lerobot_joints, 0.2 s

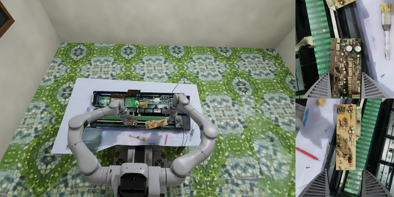R joints 16 -58 -95 -93 9 -19 78, 528 -247 129, -3 14 -99, 97 25 0, 75. L joints -15 45 101 -101 -15 40 -60, 526 120 72, 6 -14 -99, -97 22 -9, 65. Camera -102 -48 1416, 55 -1 -84, 2 -100 2
{"right_j1.pos": 15.6, "right_j2.pos": -57.9, "right_j3.pos": -94.8, "right_j4.pos": -92.9, "right_j5.pos": 8.8, "right_j6.pos": -19.3, "right_j7.pos": 78.2, "right_grip.pos": 63, "left_j1.pos": -14.5, "left_j2.pos": 44.7, "left_j3.pos": 101.2, "left_j4.pos": -101.0, "left_j5.pos": -14.9, "left_j6.pos": 40.2, "left_j7.pos": -60.3, "left_grip.pos": 54}

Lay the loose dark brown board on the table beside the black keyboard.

{"right_j1.pos": 15.6, "right_j2.pos": -57.9, "right_j3.pos": -94.8, "right_j4.pos": -92.9, "right_j5.pos": 8.8, "right_j6.pos": -19.3, "right_j7.pos": 78.2, "right_grip.pos": 62, "left_j1.pos": -18.2, "left_j2.pos": 48.3, "left_j3.pos": 100.7, "left_j4.pos": -105.6, "left_j5.pos": -15.3, "left_j6.pos": 41.6, "left_j7.pos": -63.1, "left_grip.pos": 49}
